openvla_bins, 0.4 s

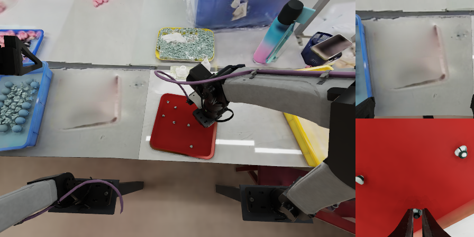R 107 6 581, 1 36 93, 79 -58 22, 8. L -354 -120 333, 0 -13 99, 100 3 0, 90. Camera 577, -1 -36 -93

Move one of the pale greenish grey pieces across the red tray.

129 131 137 128 128 128 10 128 128 128 128 128 128 255
